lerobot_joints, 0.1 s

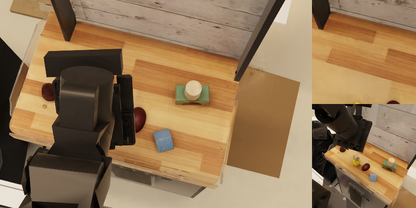R joints 6 48 39 -42 -5 -8, 213 32 119, 62 16 -76, 28 -96 2, 55. Camera 76 -87 768, 27 7 -96, 25 -97 0
{"j1.pos": 6.3, "j2.pos": 47.6, "j3.pos": 39.3, "j4.pos": -42.0, "j5.pos": -5.2, "j6.pos": -8.4, "grip.pos": 74}

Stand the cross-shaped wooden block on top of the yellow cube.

{"j1.pos": 3.9, "j2.pos": 41.9, "j3.pos": 41.6, "j4.pos": -54.5, "j5.pos": -7.2, "j6.pos": -10.4, "grip.pos": 74}
